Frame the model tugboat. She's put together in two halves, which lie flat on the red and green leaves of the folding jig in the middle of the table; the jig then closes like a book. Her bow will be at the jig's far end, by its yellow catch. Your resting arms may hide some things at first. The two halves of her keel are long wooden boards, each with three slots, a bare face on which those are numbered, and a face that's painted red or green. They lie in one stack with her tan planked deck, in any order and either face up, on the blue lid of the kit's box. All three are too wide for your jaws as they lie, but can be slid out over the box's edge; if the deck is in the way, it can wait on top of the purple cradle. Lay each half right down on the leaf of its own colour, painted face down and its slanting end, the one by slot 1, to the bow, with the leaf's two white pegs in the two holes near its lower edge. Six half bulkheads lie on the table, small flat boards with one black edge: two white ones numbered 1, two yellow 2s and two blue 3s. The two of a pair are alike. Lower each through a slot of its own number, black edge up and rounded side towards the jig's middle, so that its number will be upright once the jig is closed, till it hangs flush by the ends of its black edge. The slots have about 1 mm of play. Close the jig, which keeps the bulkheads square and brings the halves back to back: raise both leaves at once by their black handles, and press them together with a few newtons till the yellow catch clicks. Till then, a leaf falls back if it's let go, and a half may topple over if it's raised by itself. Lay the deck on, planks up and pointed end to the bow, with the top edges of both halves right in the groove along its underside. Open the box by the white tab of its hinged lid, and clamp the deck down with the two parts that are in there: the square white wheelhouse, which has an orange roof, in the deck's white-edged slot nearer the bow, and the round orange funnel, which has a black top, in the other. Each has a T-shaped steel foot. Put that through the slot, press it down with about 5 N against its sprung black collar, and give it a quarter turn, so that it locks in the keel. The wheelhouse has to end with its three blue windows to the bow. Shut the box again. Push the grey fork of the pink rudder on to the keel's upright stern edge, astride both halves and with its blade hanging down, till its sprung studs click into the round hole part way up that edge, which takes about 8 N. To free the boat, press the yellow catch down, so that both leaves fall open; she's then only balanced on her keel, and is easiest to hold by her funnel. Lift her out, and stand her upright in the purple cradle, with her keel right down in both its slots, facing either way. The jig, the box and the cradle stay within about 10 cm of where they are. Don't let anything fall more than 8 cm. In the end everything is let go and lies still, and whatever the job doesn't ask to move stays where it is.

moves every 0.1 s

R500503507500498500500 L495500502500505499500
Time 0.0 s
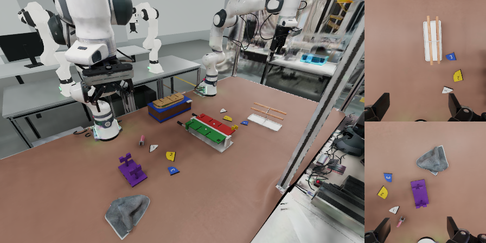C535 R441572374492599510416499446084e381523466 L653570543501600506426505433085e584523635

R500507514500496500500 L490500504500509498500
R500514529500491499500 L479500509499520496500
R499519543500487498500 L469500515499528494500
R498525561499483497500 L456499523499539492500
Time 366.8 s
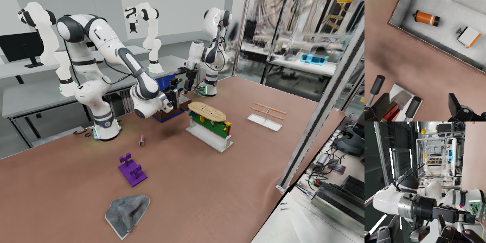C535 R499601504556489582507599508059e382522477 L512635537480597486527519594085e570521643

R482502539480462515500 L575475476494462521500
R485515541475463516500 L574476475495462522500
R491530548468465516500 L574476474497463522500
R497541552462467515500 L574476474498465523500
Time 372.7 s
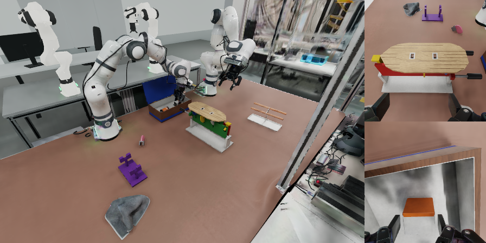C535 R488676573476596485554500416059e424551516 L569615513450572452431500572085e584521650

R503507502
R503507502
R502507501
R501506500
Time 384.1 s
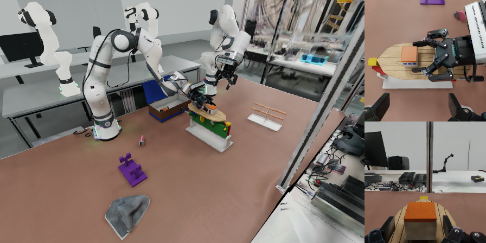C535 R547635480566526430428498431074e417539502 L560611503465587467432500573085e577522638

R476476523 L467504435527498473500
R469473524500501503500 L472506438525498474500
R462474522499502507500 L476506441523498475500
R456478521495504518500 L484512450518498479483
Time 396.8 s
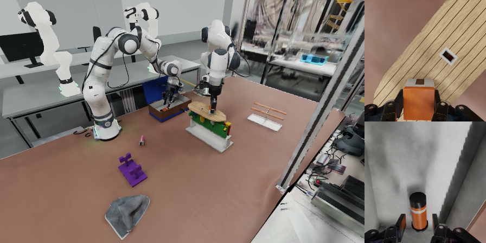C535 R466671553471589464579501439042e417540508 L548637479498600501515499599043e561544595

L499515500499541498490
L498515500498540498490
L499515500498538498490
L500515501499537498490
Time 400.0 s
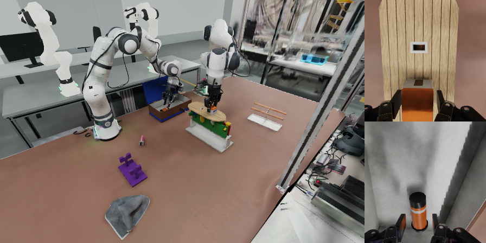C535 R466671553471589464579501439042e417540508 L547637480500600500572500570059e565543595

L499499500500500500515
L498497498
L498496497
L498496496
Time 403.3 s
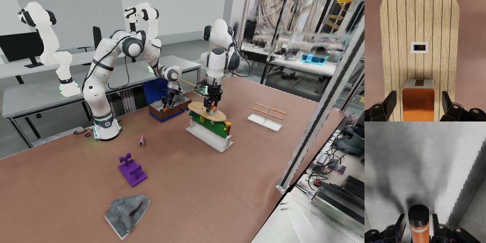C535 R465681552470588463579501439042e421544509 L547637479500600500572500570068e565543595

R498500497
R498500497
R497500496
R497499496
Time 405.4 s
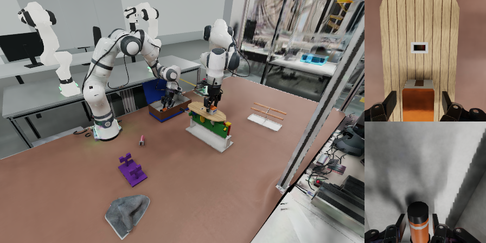C535 R464680551472589463579500439042e419543509 L547637479500600500572500570068e565543595

R500502502500501500475
R500501502500501500475
R500501501500501500477
R500501501500500500487
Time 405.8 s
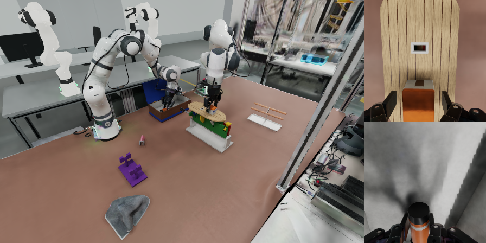C535 R464681551472589463579500439031e419543509 L547637479500600500572500570068e565543595

R500501501500500500487
R500501501500500500487
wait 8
R500492501 L500491500
R500484501 L500482500
R500466501 L500467500
R500449501 L500455499500499501500
R502431496501500500490 L503457503498494503517
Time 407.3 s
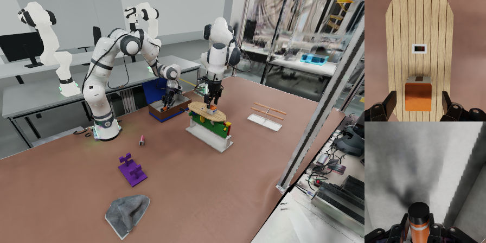C535 R465677553473589463579499439031e417541508 L547629480500600500571500570068e565541597

R502419493503501499490 L506464506497490505517
R510413482508500494490 L512479515494479510517
R517412472512500490490 L518492524493470514505
R523414461516500486490 L526499534491460519500
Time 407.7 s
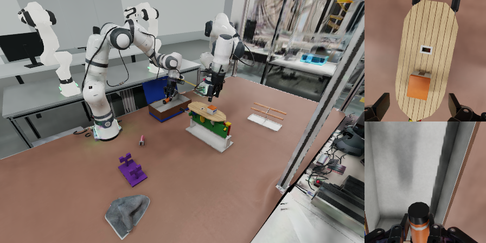C535 R473656552479593470578497438031e407533503 L548621482489599494555511583085e568535604

R525417453519501483490 L532502544490453523500
R526420449520501481490 L535500552491449527500
R526422448520501480490 L535499557493448530500
R527424449520501479490 L534498560496449532500
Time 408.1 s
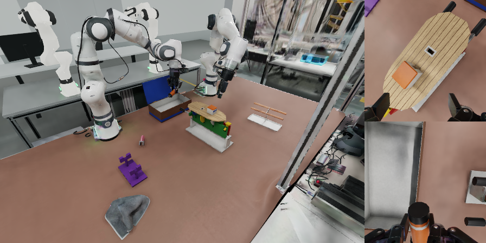C535 R486633540497599489576495435031e389524493 L557620492467591476503526596085e573526622

R527427451521500478490 L533498558499450534500
R531434450523500477490 L531499553502455533500
R534441448524501476490 L529499548503459532500
R538454445526501475490 L525498540504467528500
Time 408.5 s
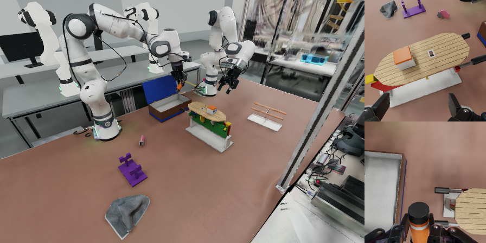C535 R500615528520597513574494433031e375521487 L566620506449575458452515586085e576521638

R542465444527501474490 L521498533504472524500
R542482445527501474490 L516498524503479517500
R541495448526501475490 L510497519503485513500
R538504455524501477490 L505497512502491507500
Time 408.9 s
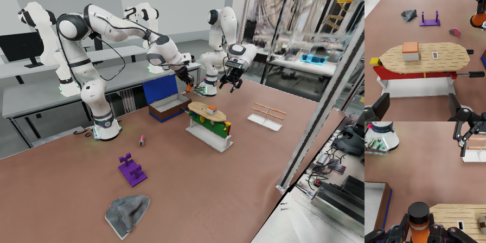C535 R514609511544581540571496429031e374521482 L571620513445566449433502574085e577521646

R540508461522500478490 L502497508501495503500
R543510464520500479490 L501497505
R547507464520500479490 L501497504
R546504471518499482490 L502498503
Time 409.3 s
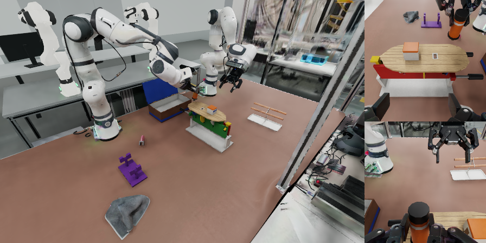C535 R524616499558560554569499428031e384522481 L571620514445565448431500573085e577521647

R544502474516499483490 L502498503
R534507482511499487490 L502498503
R525511489507499490490 L501499503
R516510495504500493490 L500500502
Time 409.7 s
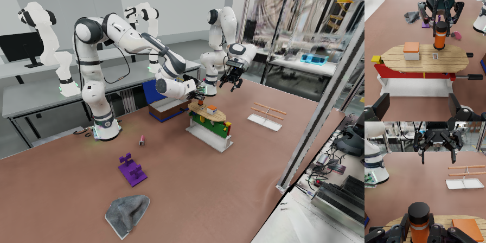C535 R532623494563550560569501428031e396525482 L571619514445565448431500572085e577520648

R512506499503500494490
R509496500503500494490
R508488500503499493490 L501501499
R507486499502499494490 L502501499
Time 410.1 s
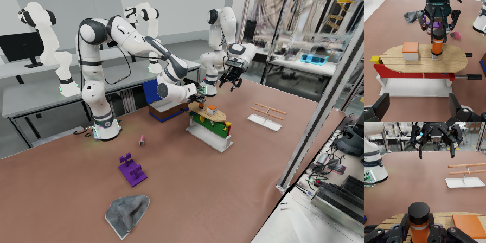C535 R533627494563549560569501428031e399526483 L571619515445565448431500572085e577520649

R506487498502500494490 L502501499
R506486498502500494490 L501501499
R506486498502500494490
R505488498502500495490
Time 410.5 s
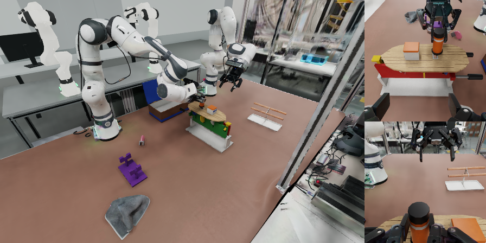C535 R533625494564546561569499428031e399526482 L571619515446565447430500572085e577520649

R504491498502500497490
R502494499
R501497501
R500499502
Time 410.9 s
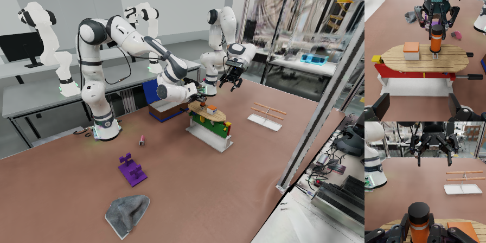C535 R534623493565544562569499428031e399526482 L571619515446566447430500572085e577520649

R499500503
hold
hold
hold
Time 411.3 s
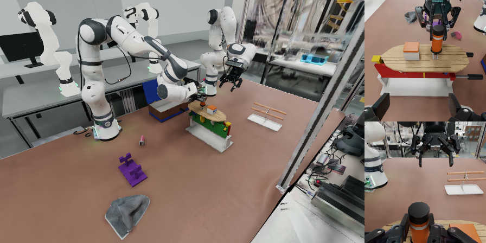C535 R534623494565544562569499428031e399526482 L571619515446566447430500572085e577520649

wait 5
R500502501
R501505501
R502506502
R502509502
R502508501
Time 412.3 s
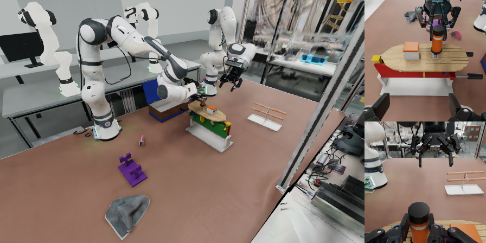C535 R535624495565544562569499428031e400526482 L571619515446566448431500572085e577520649

R502507500
R502505499
R502504499
R502503499
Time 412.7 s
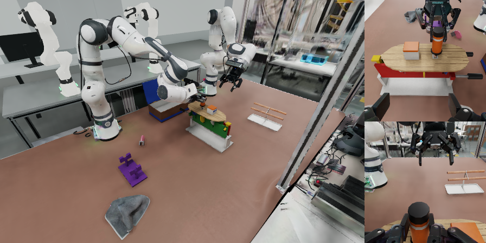C535 R535625495565544562569499428031e400526482 L571619515446566448431500572085e577520649

R502503499
R502502499
R502501499
hold
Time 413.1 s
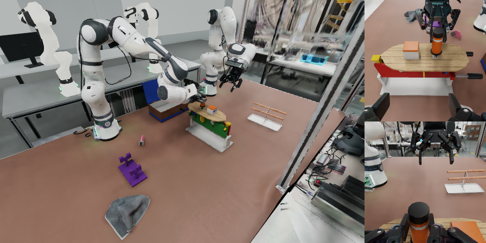C535 R535625495565544562569499428031e401527482 L571619515446566448431500572085e577520649

R502499500
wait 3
R500503500
R500505500
R500506500
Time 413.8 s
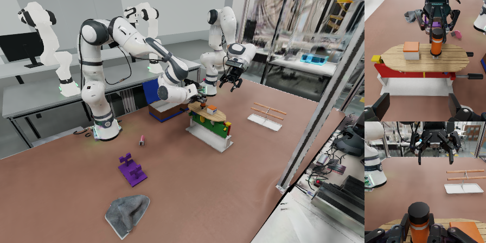C535 R535626494565544561569499428031e401527483 L571619514446566448431500572085e577520648

R500506500
R500506501
R500506501
R500508501
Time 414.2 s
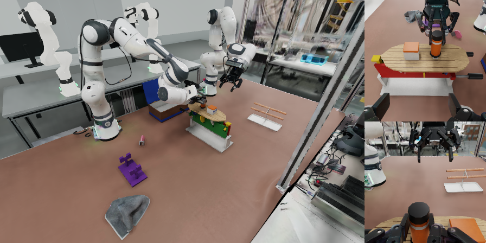C535 R535627494565544561569499427031e402527483 L571619514446566448431500572085e577520648

R500510501
R500510501
R499510501
R499510501
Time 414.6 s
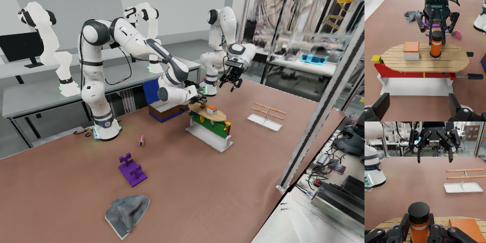C535 R536627494566544561568499427031e402527483 L571619514446566448431500572085e577520648

R499510501
R499510501
R499510501
R499510501
R499510501
R499507501
R499503501
R499499501
R499495501
R499491501
R499488501
R499488501
R499489501
R498489501
R498489501
R496492502
R494494502
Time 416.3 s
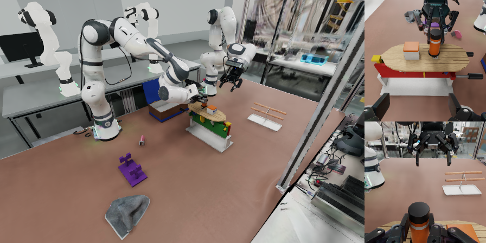C535 R537625494566543561568498427031e402527483 L571619514446566448431500572085e577520648

R493495503
R493495502
R494496502
R495498501
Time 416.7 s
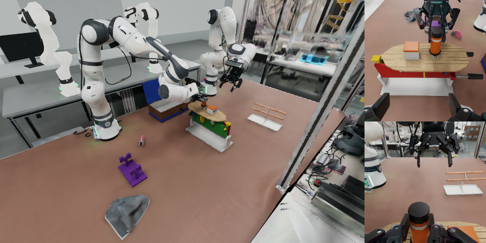C535 R536624495566544561569499427031e401527483 L571619514446566448431500572085e577520648

R495501501
R495503501
R496503501
R497502500
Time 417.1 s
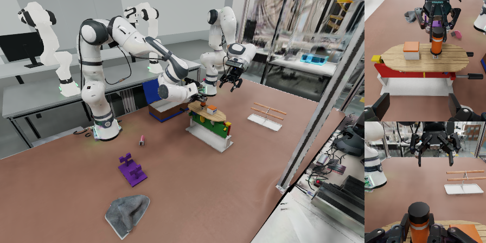C535 R535624495565544561569499428031e400527483 L571619514446566448431500572085e577520648

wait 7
R501502500
R502504500
R502504500
R502504500
R502504500
R502504500
R502503500
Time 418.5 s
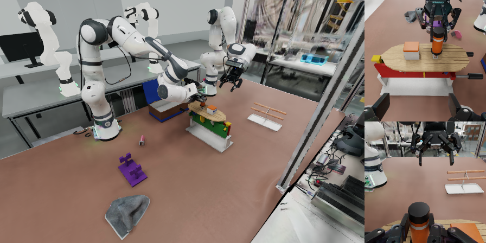C535 R535625495565545562569499428031e400526482 L571619514446566448431500572085e577520648

R503503500
R503502500
R503502500
R503502500
R503502500
